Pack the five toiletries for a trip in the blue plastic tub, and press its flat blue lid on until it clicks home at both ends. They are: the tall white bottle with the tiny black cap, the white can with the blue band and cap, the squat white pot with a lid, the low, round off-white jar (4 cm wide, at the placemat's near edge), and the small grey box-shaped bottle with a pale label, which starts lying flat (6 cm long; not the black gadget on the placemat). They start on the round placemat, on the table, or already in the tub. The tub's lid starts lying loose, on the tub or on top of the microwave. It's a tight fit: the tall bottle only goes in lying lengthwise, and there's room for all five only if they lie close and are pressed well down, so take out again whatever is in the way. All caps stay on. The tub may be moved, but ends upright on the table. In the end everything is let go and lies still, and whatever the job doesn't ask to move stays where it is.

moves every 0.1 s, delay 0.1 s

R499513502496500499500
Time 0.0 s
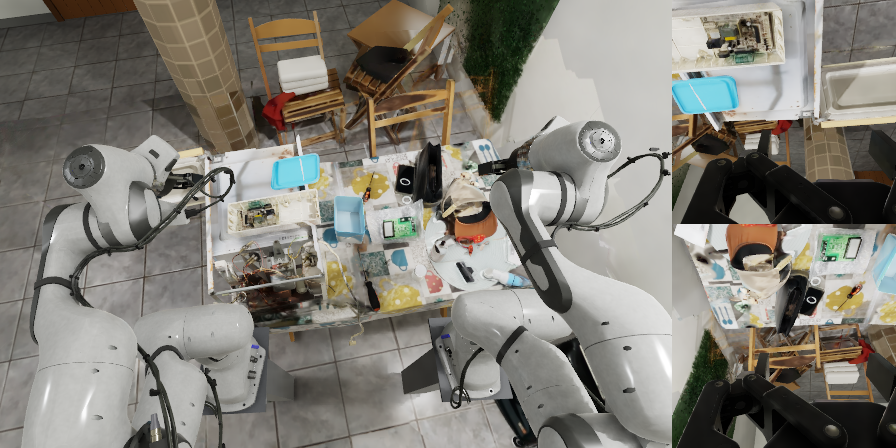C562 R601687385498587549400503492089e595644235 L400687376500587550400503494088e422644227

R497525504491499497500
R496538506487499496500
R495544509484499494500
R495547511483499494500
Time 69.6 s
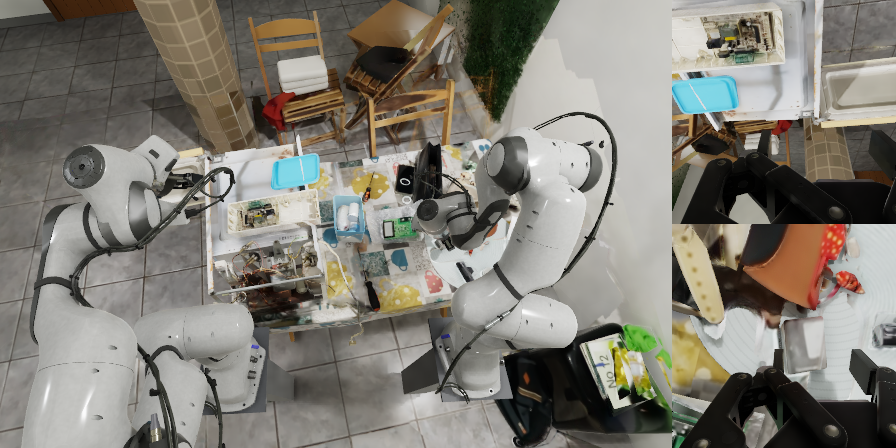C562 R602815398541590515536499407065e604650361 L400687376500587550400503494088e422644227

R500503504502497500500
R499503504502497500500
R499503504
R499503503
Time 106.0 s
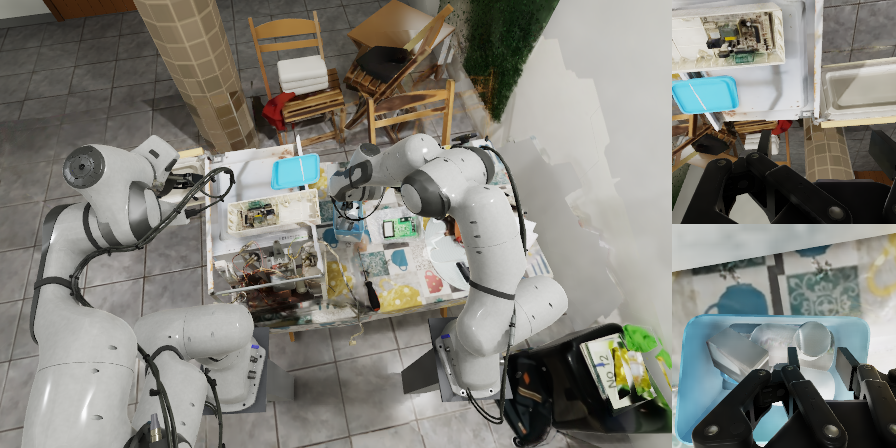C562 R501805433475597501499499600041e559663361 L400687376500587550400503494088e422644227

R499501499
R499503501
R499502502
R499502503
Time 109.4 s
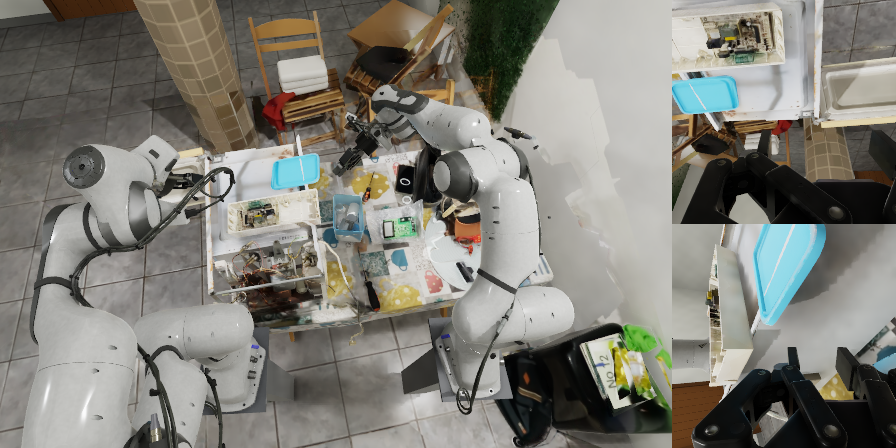C562 R495755436426544449524588541041e580668370 L400687376500587550400503494088e422644227

R491483524473511509500
R492482524472511509500
R493482524472510509500
R497489519480507506500
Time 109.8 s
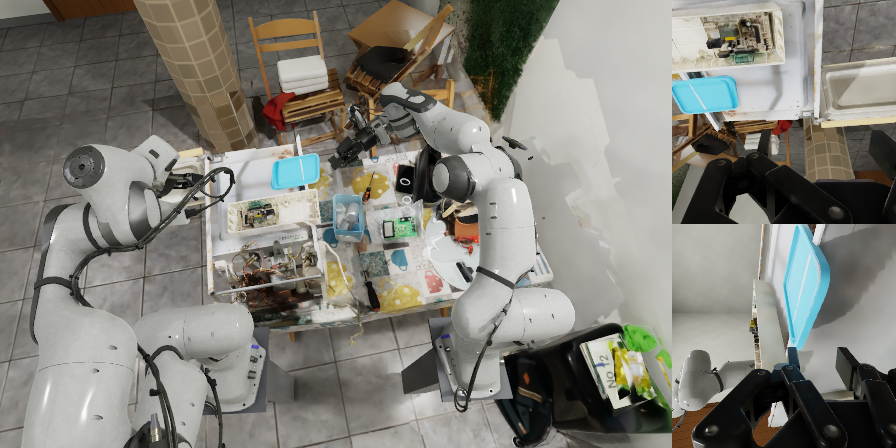C562 R490747441417521449517598512041e582679374 L400687376500587550400503494088e422644227

R500496514487504503500
R502500510492502500500
R503501507495501499500
R503501506496501498500
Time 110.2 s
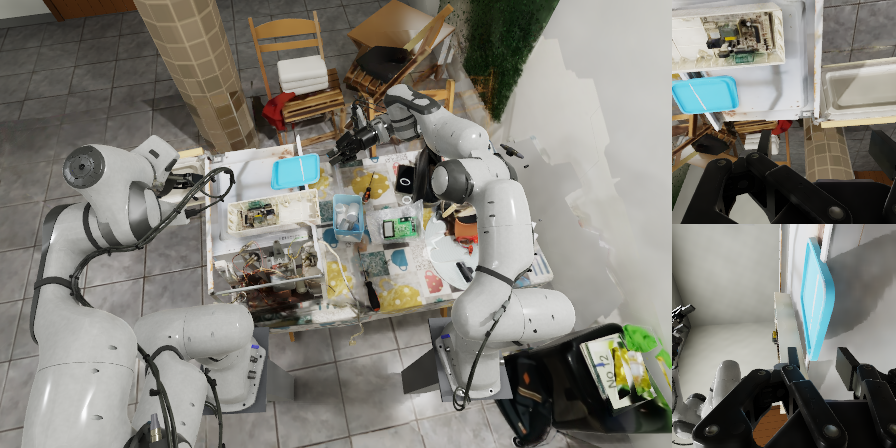C562 R490746443415514450514599504041e583685376 L400687376500587550400503494088e422644227

R504502505496501498500
R504503503497501499500
R504503502
R503503500
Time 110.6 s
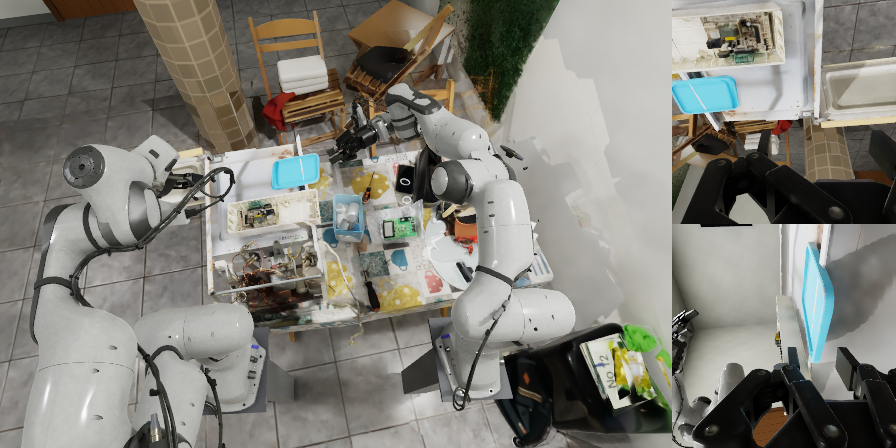C562 R490746445414513451515599501041e584686376 L400687376500587550400503494088e422644227

R502502499
R501501498
R500501498
hold
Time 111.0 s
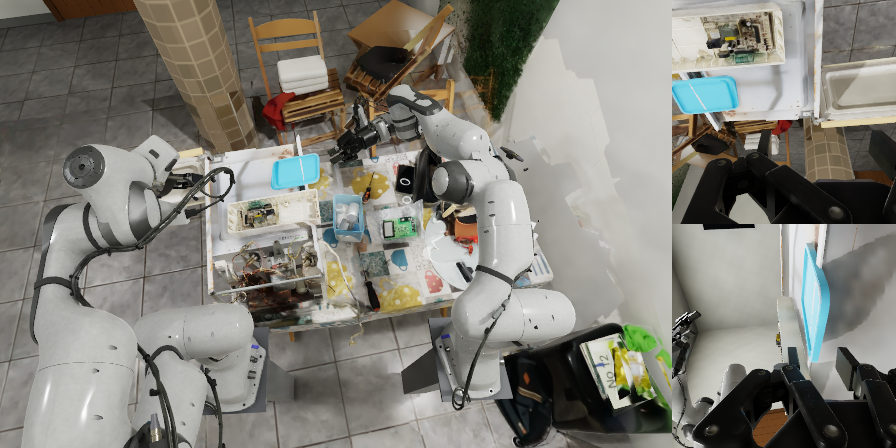C562 R490746445414512451514599500041e584687376 L400687376500587550400503494088e422644227

hold
hold
hold
hold
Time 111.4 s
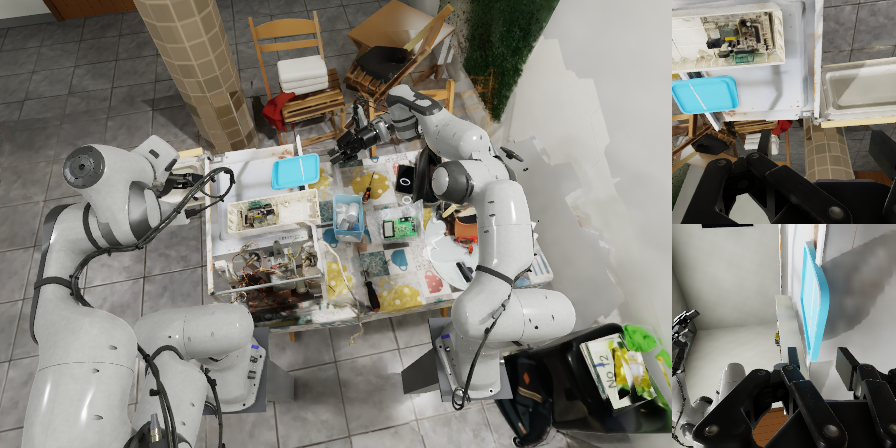C562 R490747445414513450515599500041e584687376 L400687376500587550400503494088e422644227

hold
hold
R493503496501499500489
R485506491502499500489
R479509487502499500491
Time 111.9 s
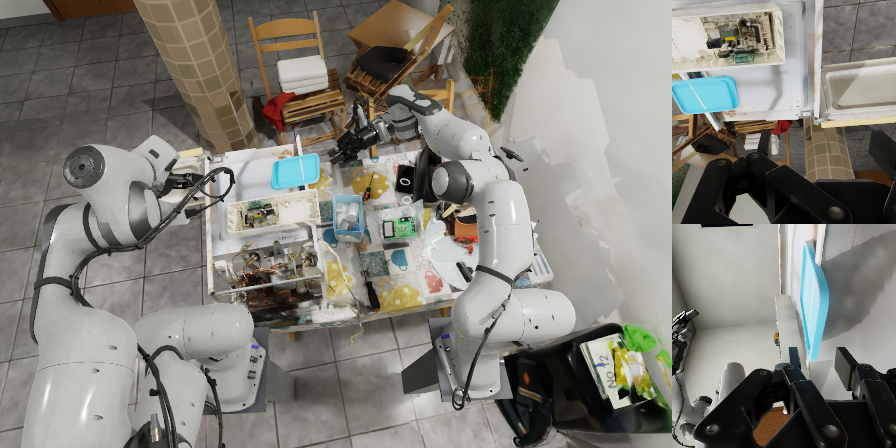C562 R490747444414513450515599501030e583687376 L400687376500587550400503494088e422644227

R474512485503499501500
R475513486
R478511488
R481509490
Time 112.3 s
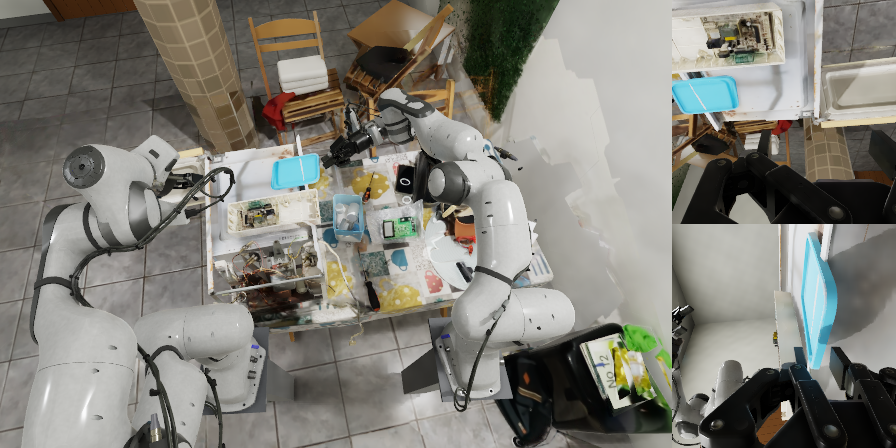C562 R483749440416513448514599502030e581687376 L400687376500587550400503494088e422644227

R482507492
R487505495
R491504497
R495503499
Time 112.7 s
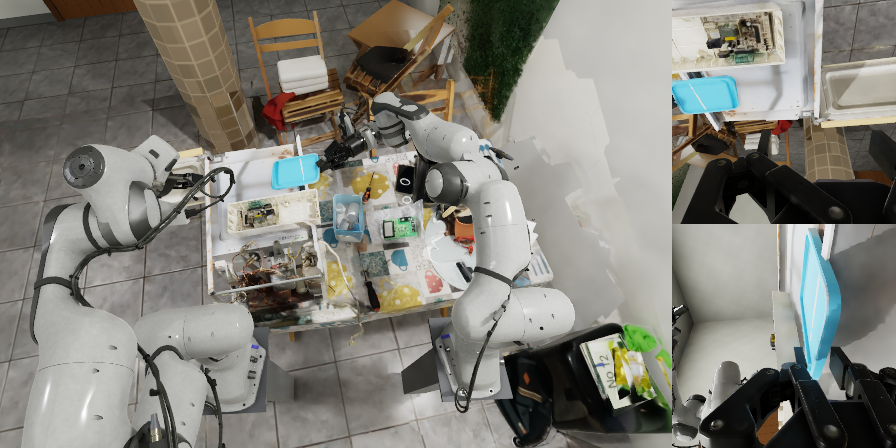C562 R479750437416513447514599502030e579687376 L400687376500587550400503494088e422644227

R497502500
R497502500
R497502500
R498500500501502500470
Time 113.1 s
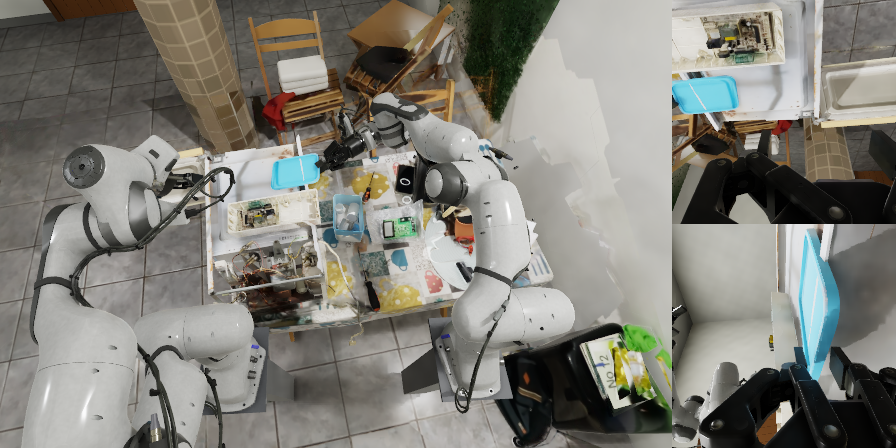C562 R479751437416514448514599503030e579686375 L400687376500587550400503494088e422644227

R498498500500502500470
R499497500500501500473
R500498500500501500482
R501500501500500500492
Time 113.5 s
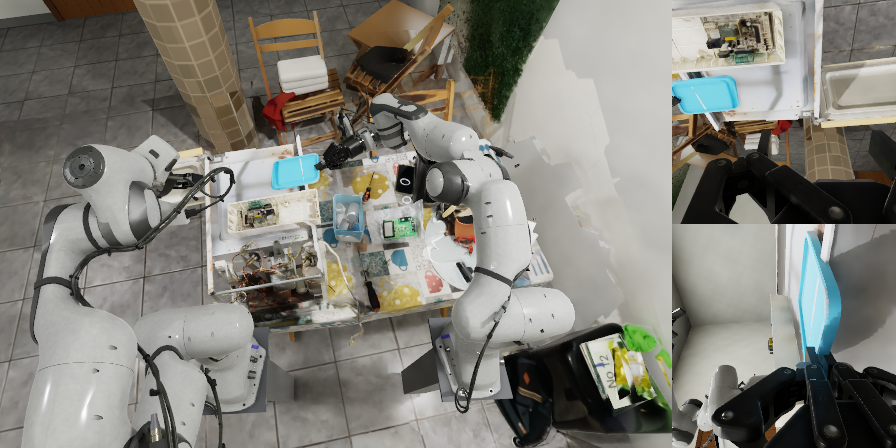C562 R478750437415514449514599503007e579685375 L400687376500587550400503494088e422644227

R502501501500500500495
R502502501500500500495
R501501501500500500495
hold
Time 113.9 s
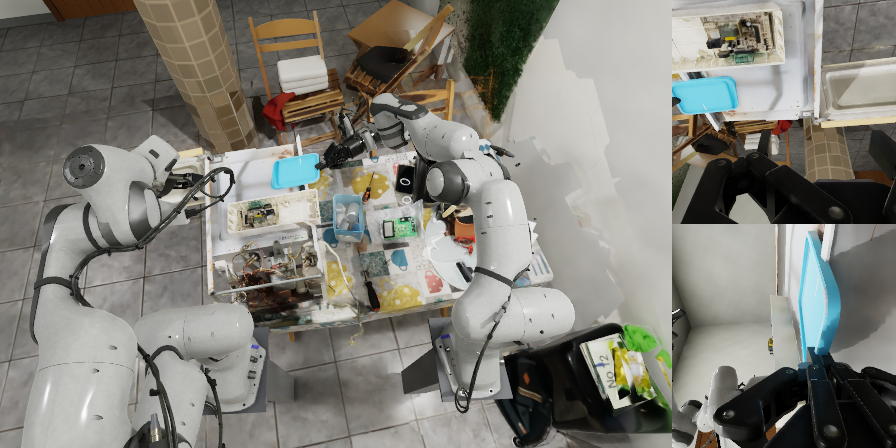C562 R479750438415514450514599503005e579684375 L400687376500587550400503494088e422644227

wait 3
R504490501
R508480502
R518475505500502500495
R527472507499504500495
R538477508498508500495
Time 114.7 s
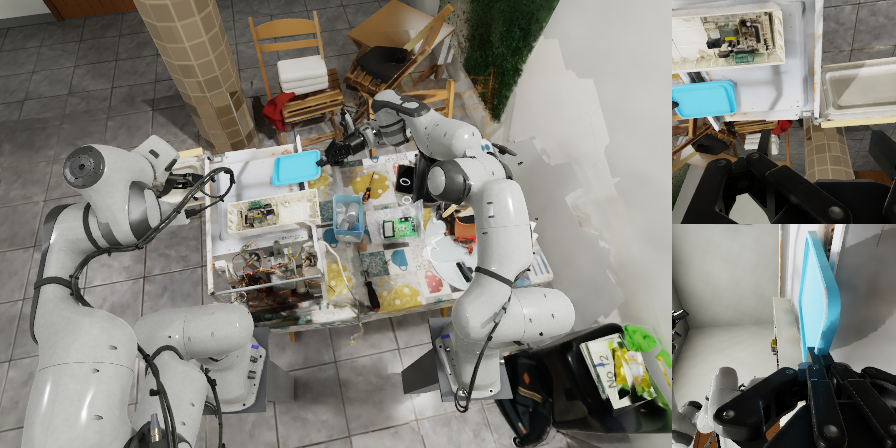C562 R481746440414515452514599505005e582680375 L400687376500587550400503494088e422644227

R544483509498511500495
R547490508499514501495
R546494506500516501495
R542499500501519503495
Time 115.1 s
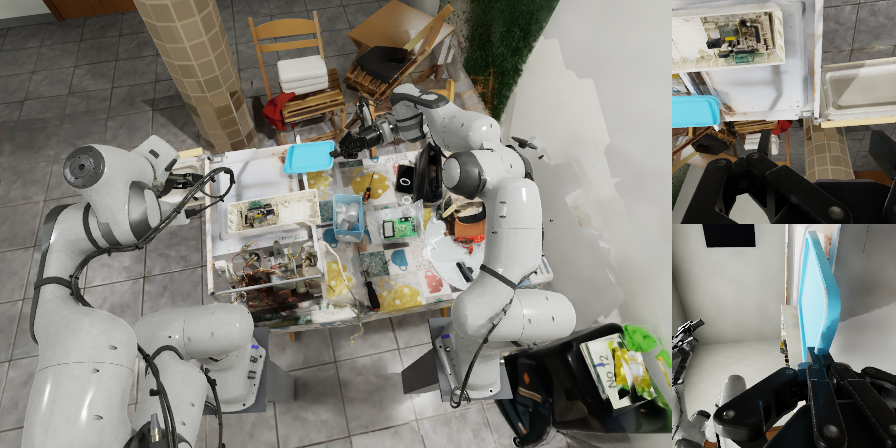C562 R495742446408513463513599502005e589671373 L400687376500587550400503494088e422644227

R539502494502522504495
R531507485503523506495
R525509478504523508495
R517511472505523509495
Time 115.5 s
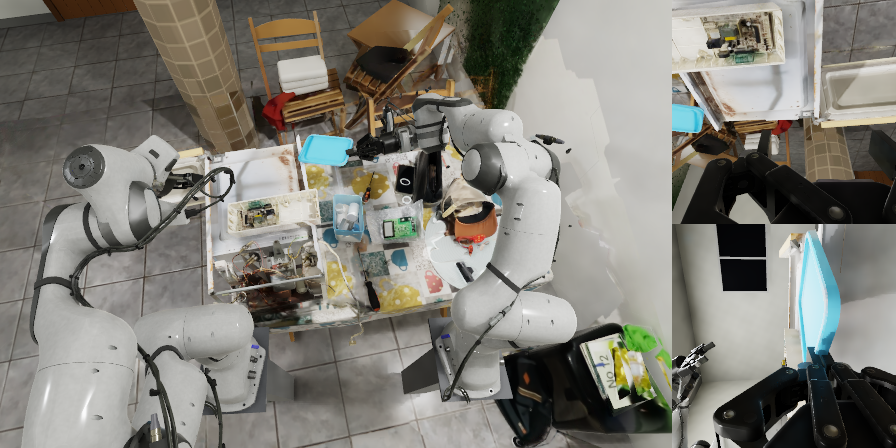C562 R508744447401507486506600502005e597662369 L400687376500587550400503494088e422644227

R511511469506523509495
R506512468506523509495
R504512468506523509495
R502514468504524507495
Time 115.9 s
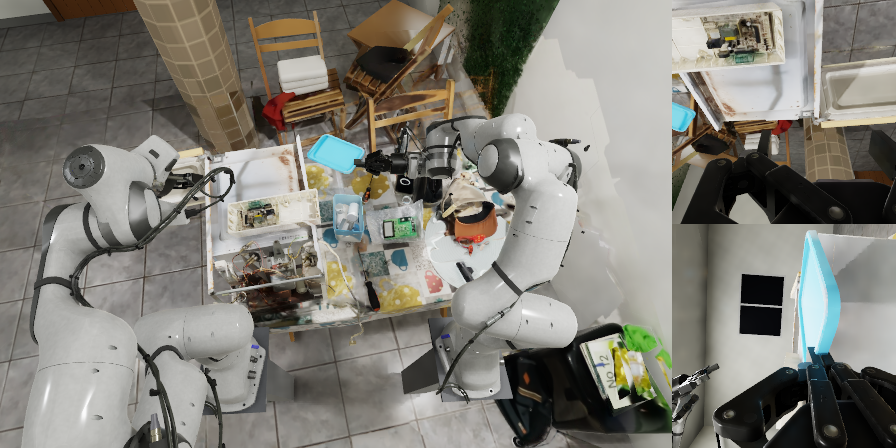C562 R513751440401496511497600508005e603657366 L400687376500587550400503494088e422644227

R501515469503524506495
R498517468501524505495
R496517468500524504495
R492518469498524503495
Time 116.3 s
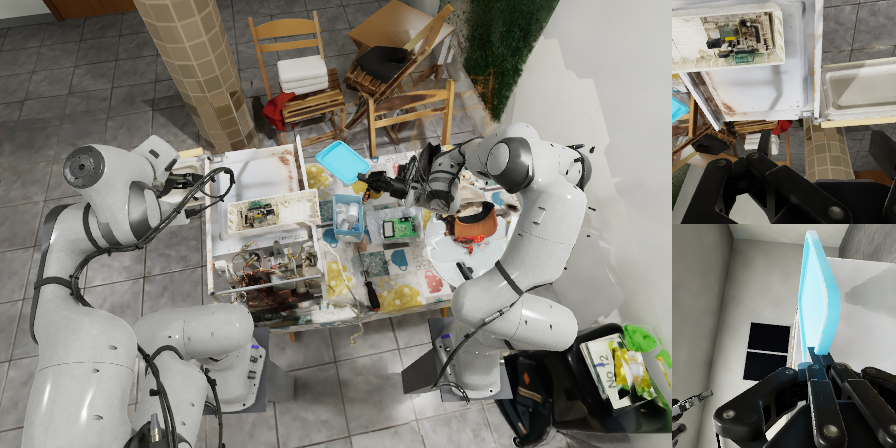C562 R516759431408492537495599510005e607657365 L400687376500587550400503494088e422644227

R490520470497524503495
R487521471496524503495
R486521472496524503495
R485522473495525504495
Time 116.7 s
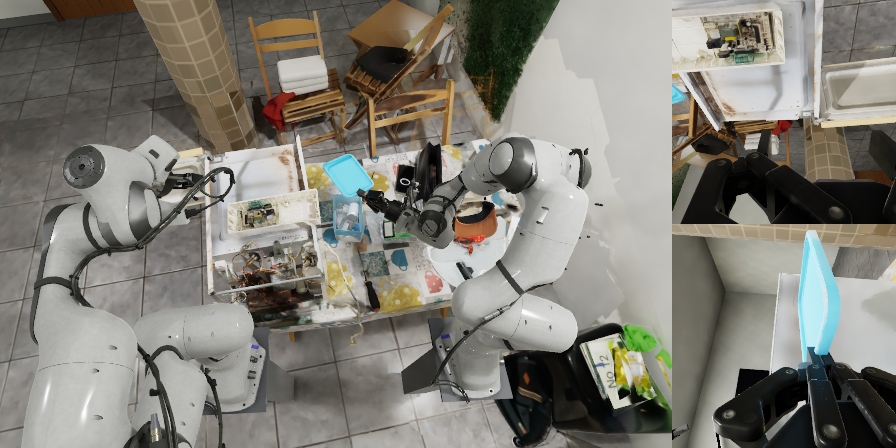C562 R515769421420497560501600506005e608659366 L400687376500587550400503494088e422644227

R485522475495525504495
R485523476495526504495e505549520
R484524477495526504495e507560521
R485514486497518504495
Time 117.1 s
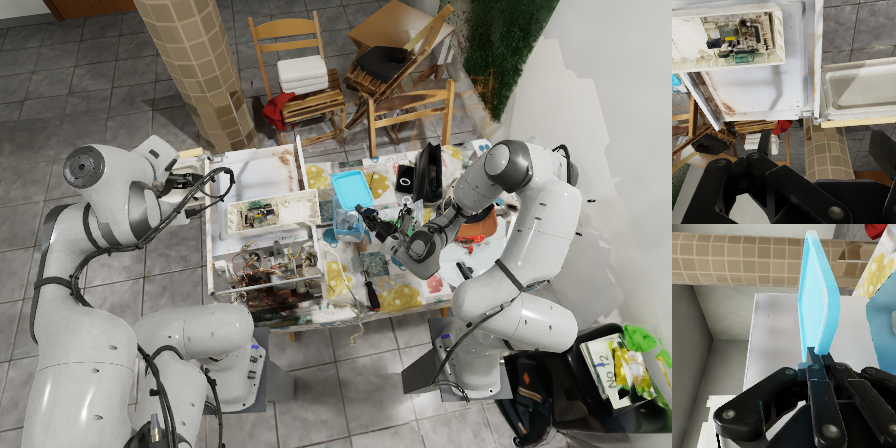C562 R515778411438503579503600498005e608669370 L400687376500587550400503494088e422644227

R483514489497516504495
R484511494498515505495e515559511
R483509495498515505495e517563509
R484504499499512505495
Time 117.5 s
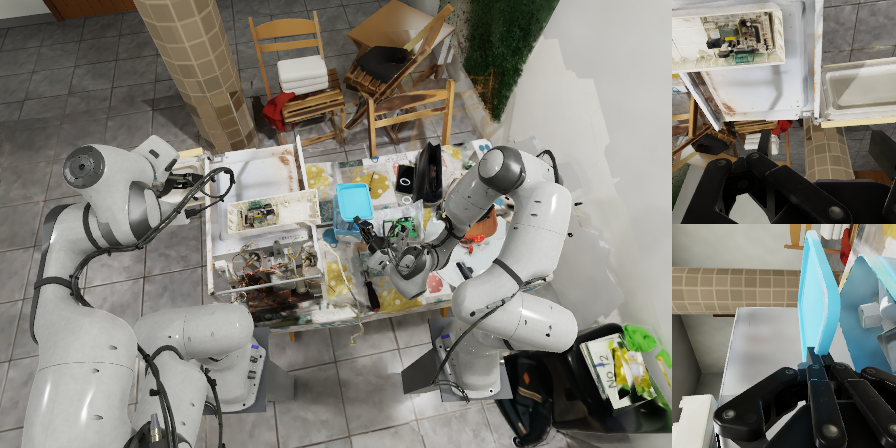C562 R513785404449508586505600494005e609681374 L400687376500587550400503494088e422644227

R486504504500510506495
R486503510501508506495e520550500
R484501513502506506495e519546498
R483498514503505506495
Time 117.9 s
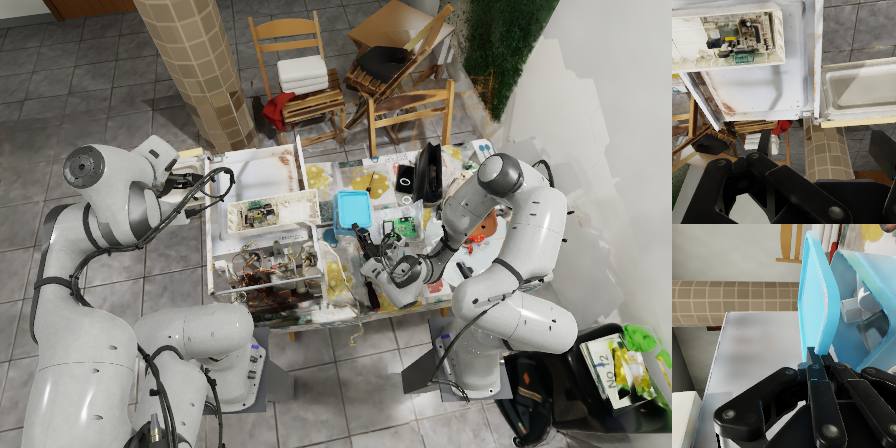C562 R512790402455511589506599491005e612691375 L400687376500587550400503494088e422644227

R482497513503504507495
R482495512503503507495
R481494512504502507495e510533497
R481492512504502507495e510531497
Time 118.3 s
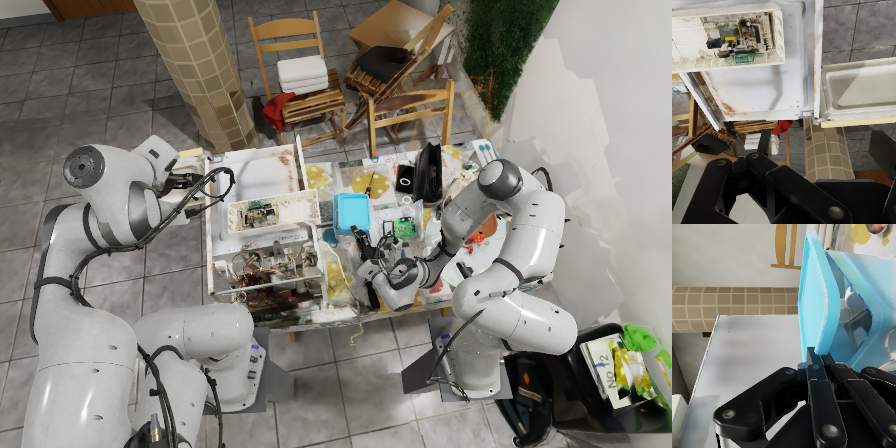C562 R511794401457512589506599490005e614697375 L400687376500587550400503494088e422644227

R483490513504502507495
R486489514504502507495
R487486514504501507495
R487485514504501507495
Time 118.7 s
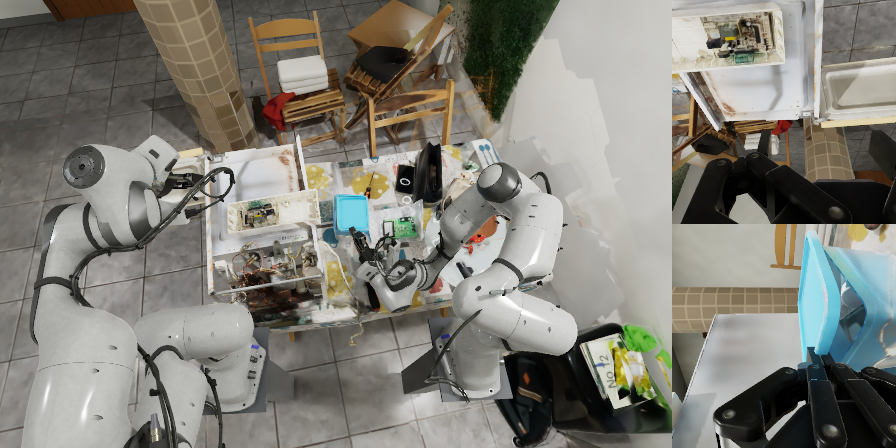C562 R510795401457511590505599490005e614701375 L400687376500587550400503494088e422644227

R487484514504501507495
R487484513504501506495
R489488511503501505495
R493494507502501504495
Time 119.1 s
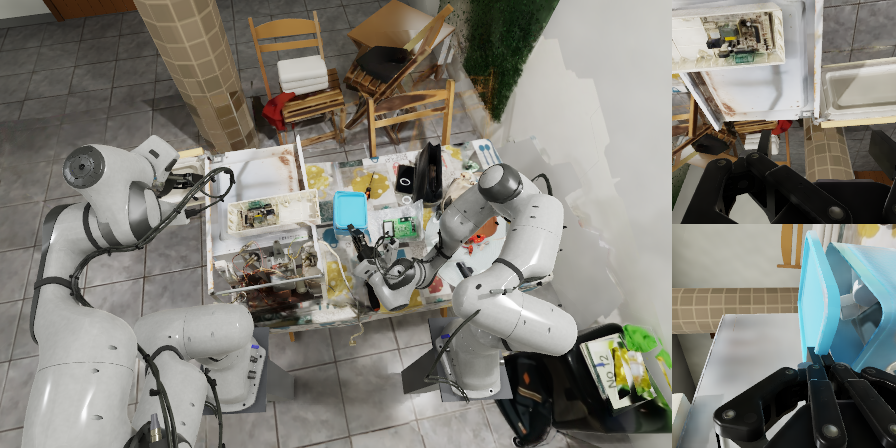C562 R507792404457507590501600493005e615703374 L400687376500587550400503494088e422644227

R497498503
hold
hold
hold
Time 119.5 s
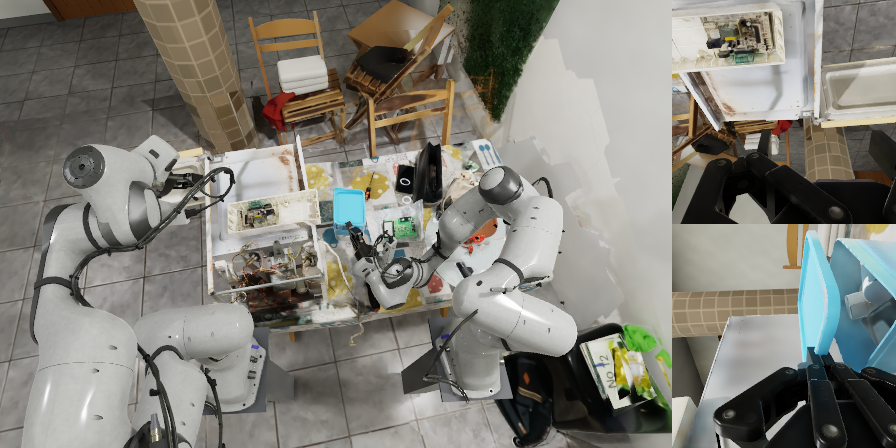C562 R506792405458506591499600493005e616705374 L400687376500587550400503494088e422644227

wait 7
R500504499
R499509499500499499495
R499514499
R499519499500498498495
R498523499501498498495
R496525499501497498495
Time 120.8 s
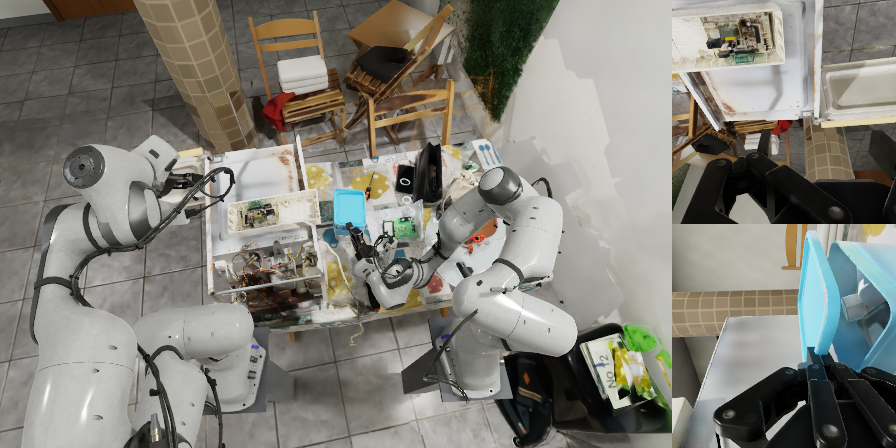C562 R507793405458506591501600494005e615706374 L400687376500587550400503494088e422644227

R496521499
R495517498
R496513498
R496511498
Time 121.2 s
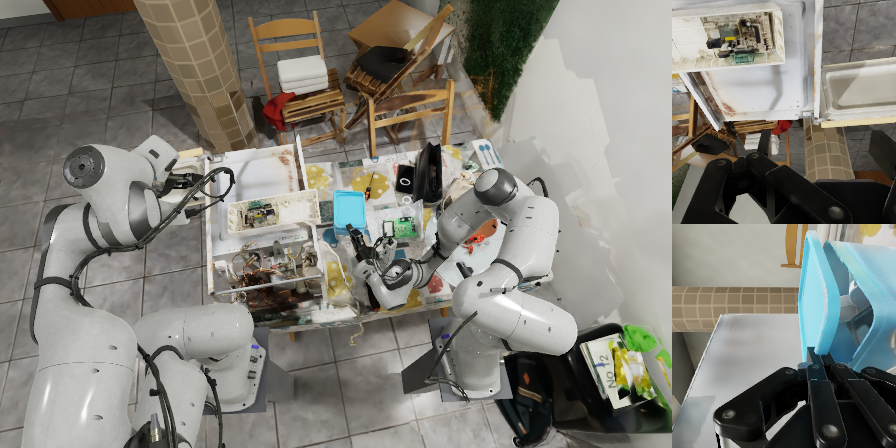C562 R507796405457505590502600495005e614707375 L400687376500587550400503494088e422644227

R497510498
R497510498
R497509498499499501514
R498507499499500501507
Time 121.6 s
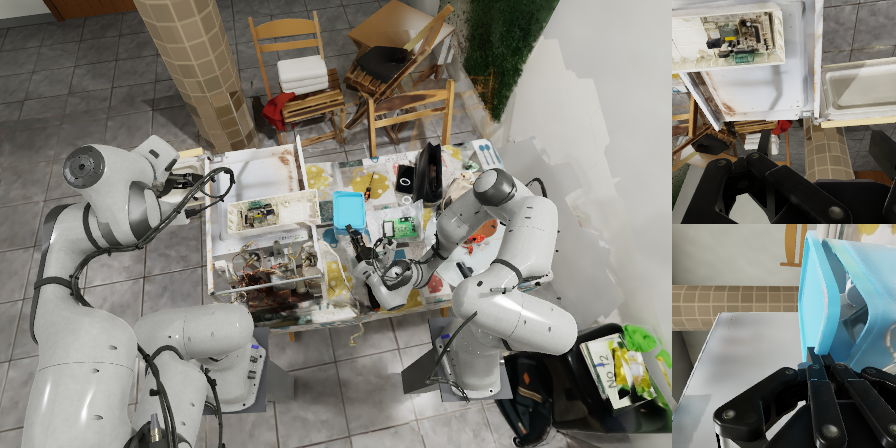C562 R506798404456506590502600495005e613707375 L400687376500587550400503494088e422644227

R499504500499500501507
hold
hold
hold
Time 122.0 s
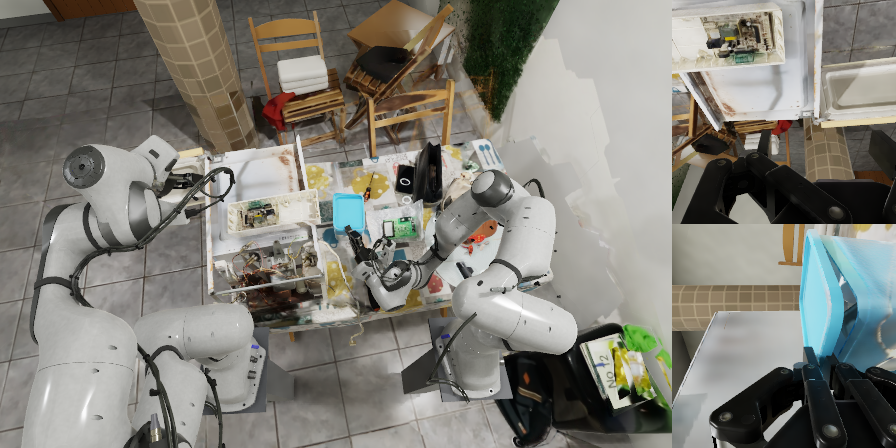C562 R506799404456506590501600494012e612709375 L400687376500587550400503494088e422644227

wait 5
R501499494
R501499488
R501499482
R501498478
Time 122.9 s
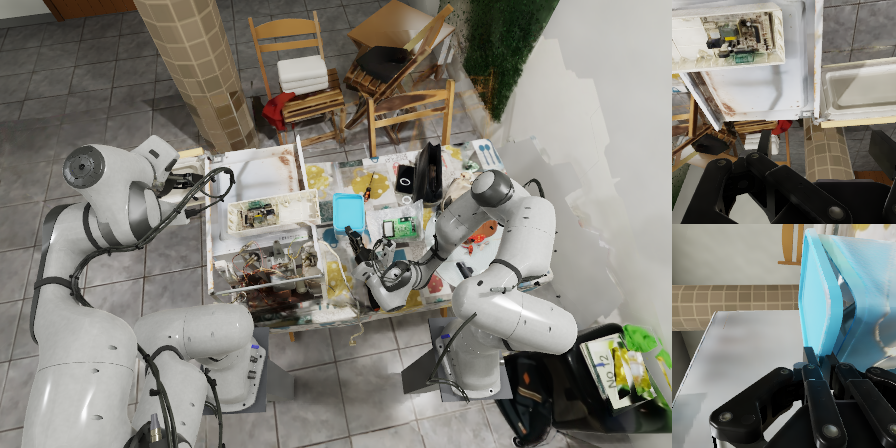C562 R506799403456506589501600494012e612709375 L400687376500587550400503494088e422644227

R501492477e493499502
R501485477e494497502
R501475488501499497500
R502467498500496494500
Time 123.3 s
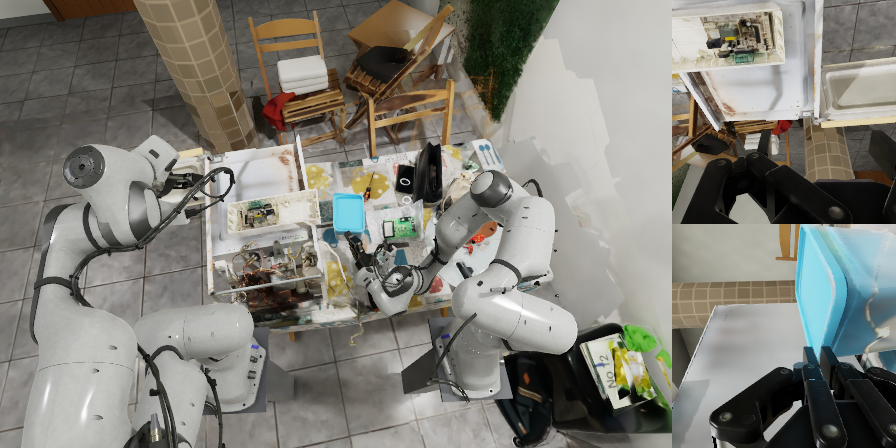C562 R505798397454507589500600492012e613707375 L400687376500587550400503494088e422644227

R504470509498490489488
R505476515495485485488e524430493
R508483516493482482490e524424489
R510486515493481481500
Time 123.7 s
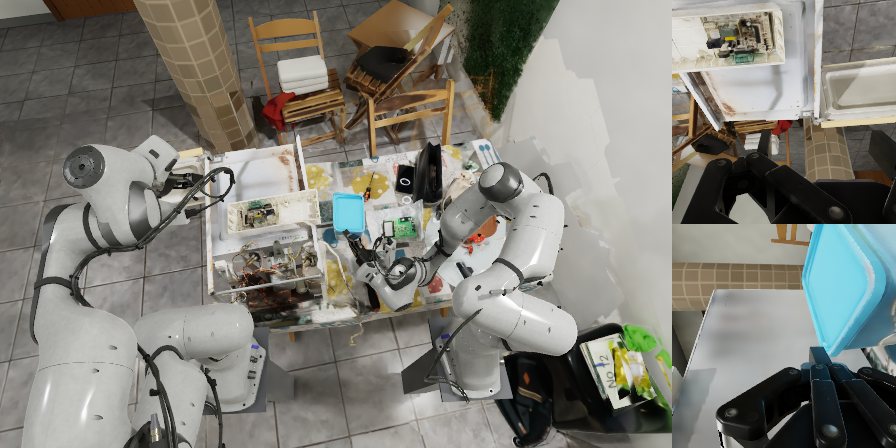C562 R504794400444515582511599489000e616696374 L400687376500587550400503494088e422644227

R509488512493481480500
R506489510493480480500
R502489510492480481500e488434487
R500489513492480482500e481441487
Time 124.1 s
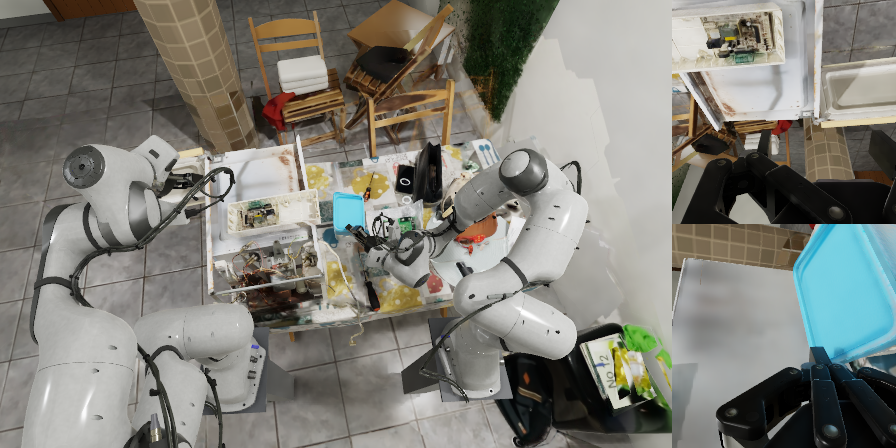C562 R506793403434530569529595486000e620681371 L400687376500587550400503494088e422644227

R500489514493482484500
R500491514493485486500
R498492511494487488500
R495493509495487489500
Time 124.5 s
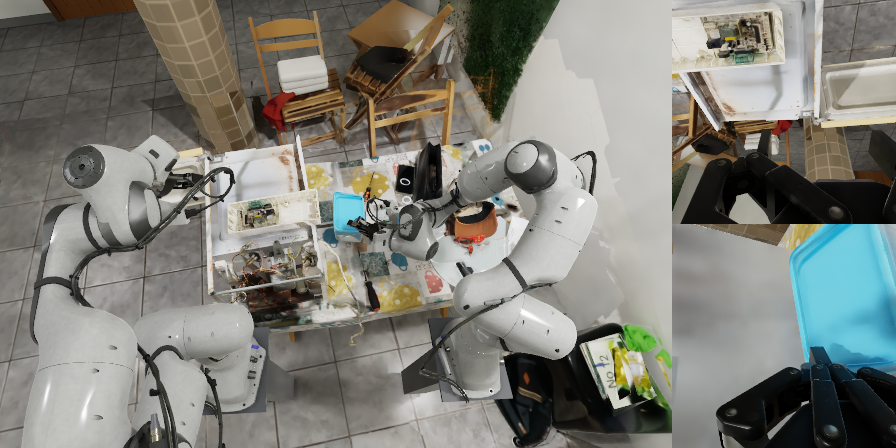C562 R508792407429548551548587487000e616667368 L400687376500587550400503494088e422644227

R493493508495487489500e471477497
R493493509495487490500e472481498
R493492507497490493500
R493492505499494496500
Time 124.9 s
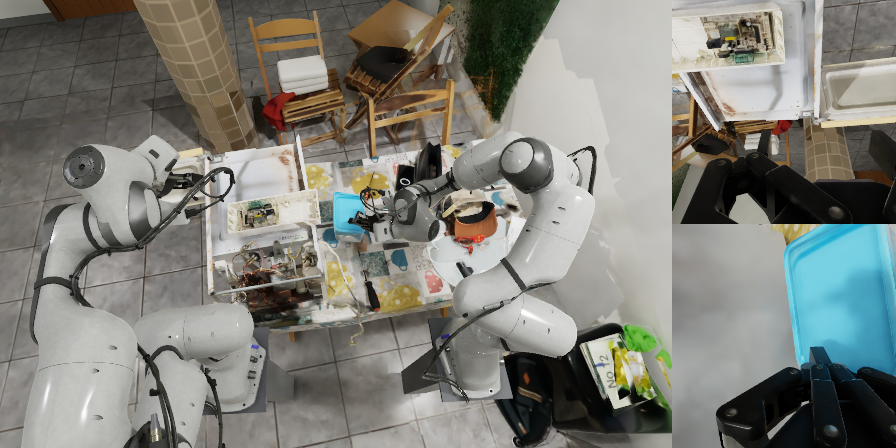C562 R508792409429558540559580489000e611663367 L400687376500587550400503494088e422644227

R493493501499497499500
R494495499
R495496499
R495495500
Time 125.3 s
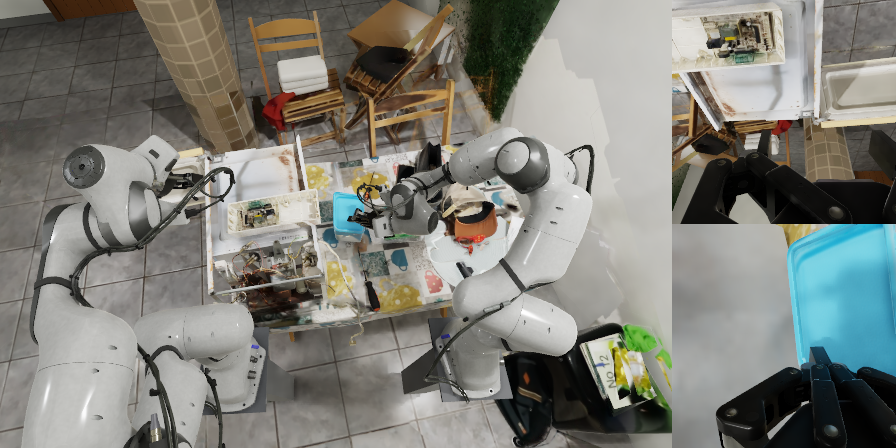C562 R507792410429559538560579490000e609662367 L400687376500587550400503494088e422644227

R495495500
R495496500
R497497500
hold
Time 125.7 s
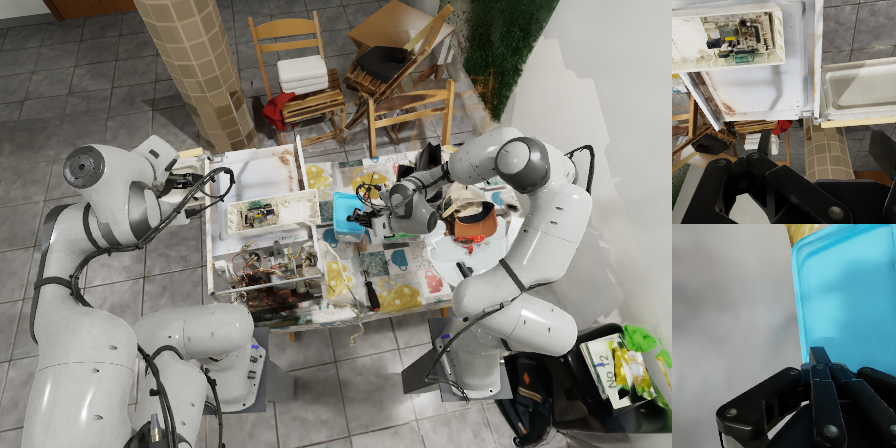C562 R506791410428559537560580490000e609662367 L400687376500587550400503494088e422644227

hold
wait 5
R500507499
R500514499
R501520499
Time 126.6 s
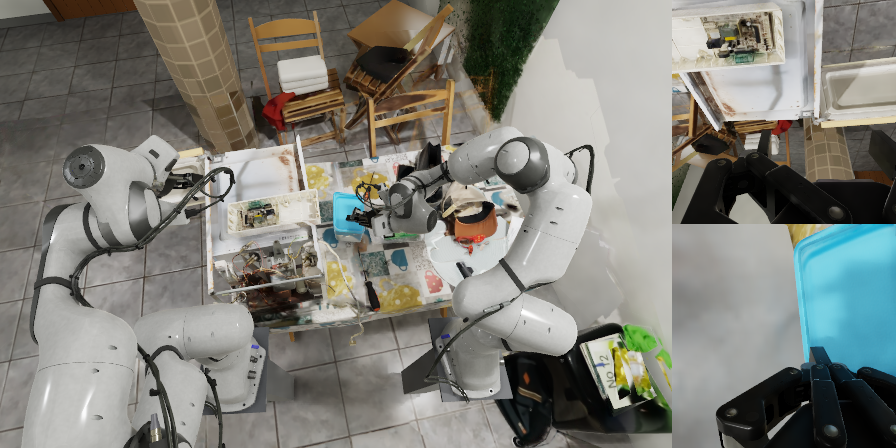C562 R506791410428559537560579490000e608661367 L400687376500587550400503494088e422644227

R500526500
R499528501e493518510
R498528501e494521511
R498528501
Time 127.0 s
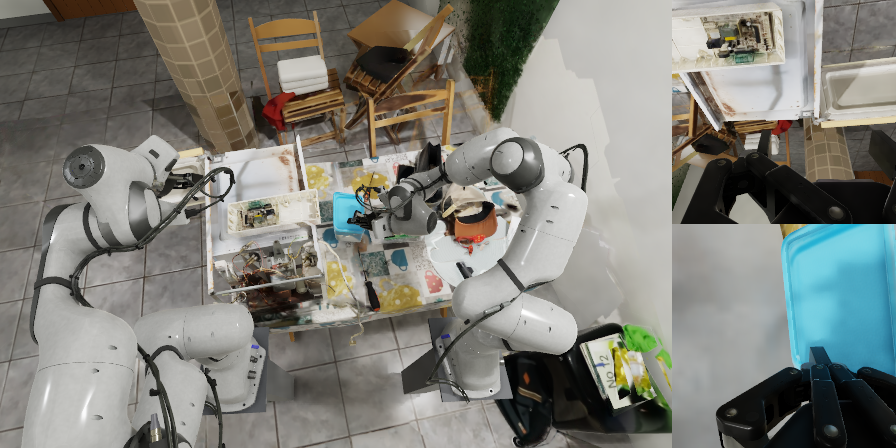C562 R507796409429560536562578491000e606663368 L400687376500587550400503494088e422644227

R498526500
R498526500501502502500
R499526500501502502500
R498521500501502502500
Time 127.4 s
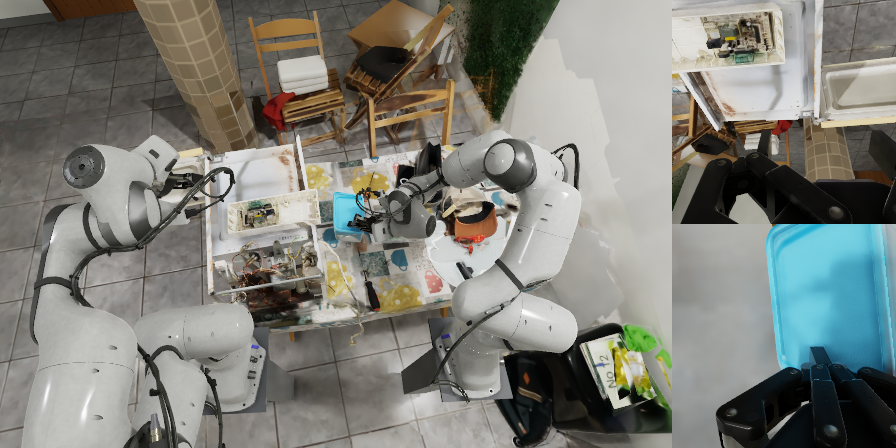C562 R507800408429560536561578490000e605665369 L400687376500587550400503494088e422644227

R499518500
R499517500
R499517500
R499517500
R500517500
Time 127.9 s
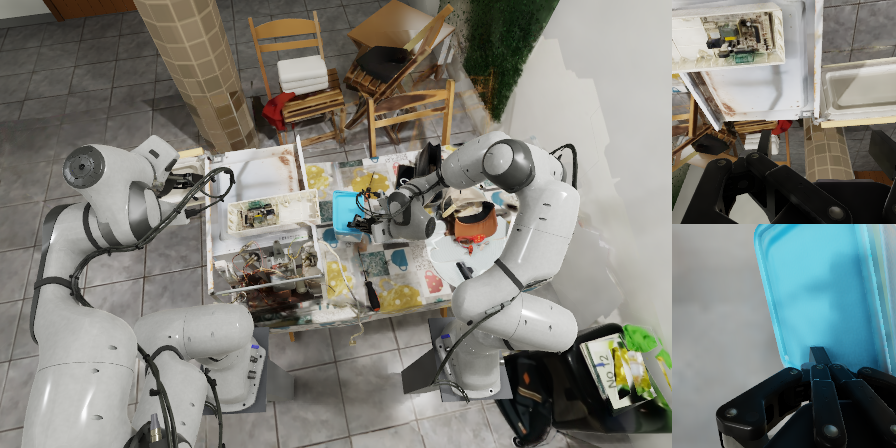C562 R507801409429560537561579490000e605666370 L400687376500587550400503494088e422644227

R500516500
R500514500
R500503501
R498493503
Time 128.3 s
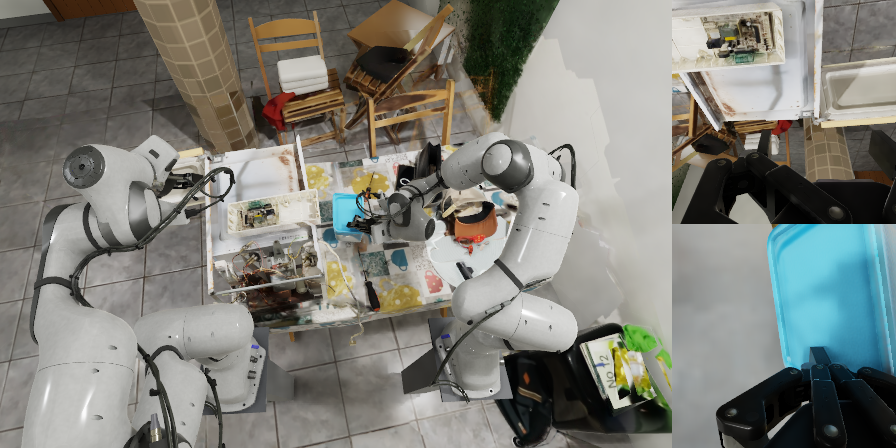C562 R506801409428559537560580490000e605667370 L400687376500587550400503494088e422644227

R498480503
R499467503
R500463512
R503463522e501475488
R505472534e500485493
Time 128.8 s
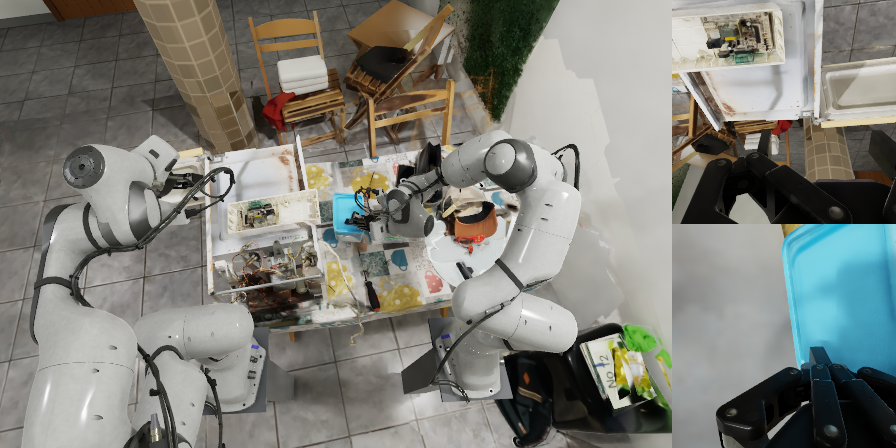C562 R505795412428558538559580491000e605665369 L400687376500587550400503494088e422644227

R505481540
R503488543
R501493544
R497497544
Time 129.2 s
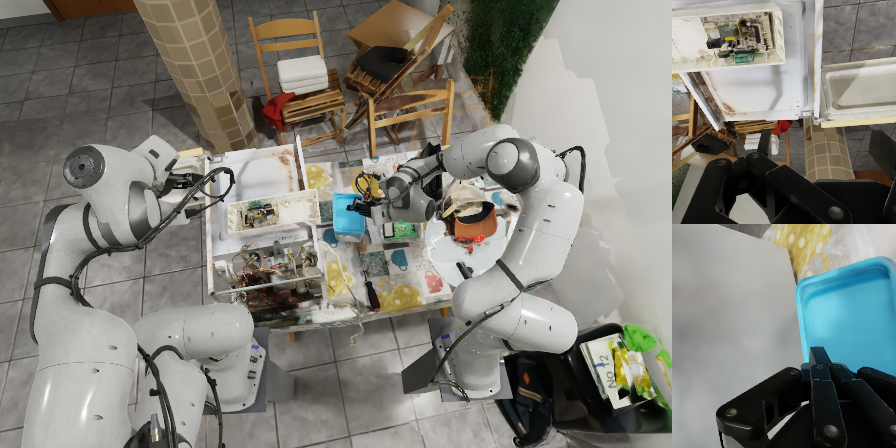C562 R507791424429558539560579491000e605664369 L400687376500587550400503494088e422644227

R495501544
R495504544
R496506544
R497512534e503535511
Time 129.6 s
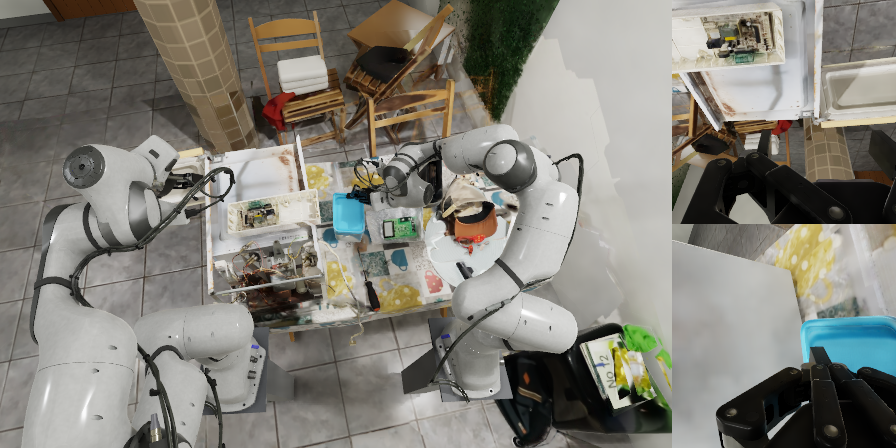C562 R506791438429559538561579492000e605671372 L400687376500587550400503494088e422644227

R498517524e501531509
R499522513
R499523505
R500523502
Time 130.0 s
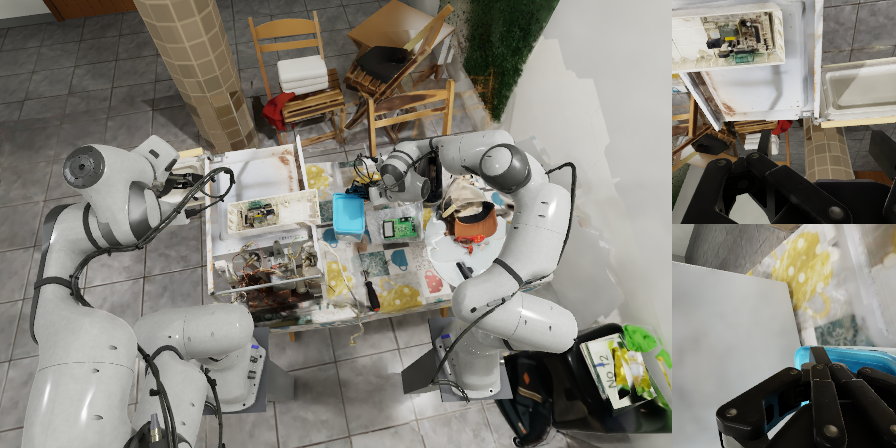C562 R506797443428559538560579491000e605679374 L400687376500587550400503494088e422644227

R501520501
R501517501
R503519499
R502514500
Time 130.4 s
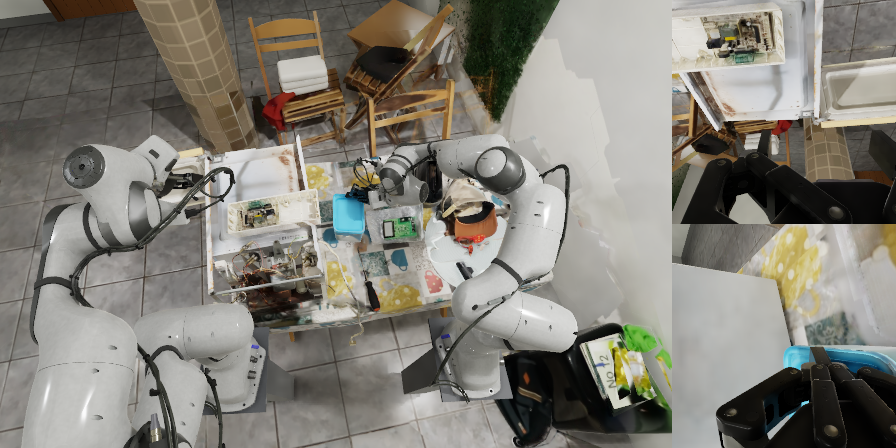C562 R506801443428559537560579490000e605682375 L400687376500587550400503494088e422644227

R502514499
R502514499
R503514499
R503514499
R503514499
R503514499
R503514499
R501504501
R500493503
R499480502
R500468499
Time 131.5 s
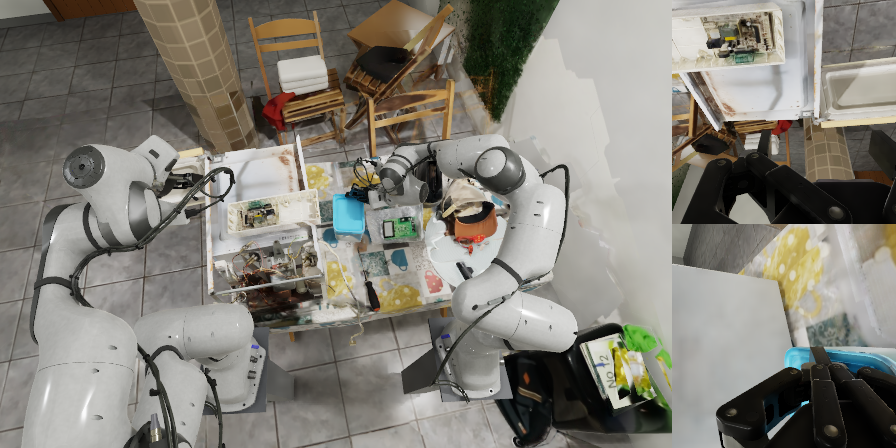C562 R506801443428559538560580490000e605682375 L400687376500587550400503494088e422644227

R505460491
R513455483498502500500
R525464472496504500540
R535474463495505501540e522452479
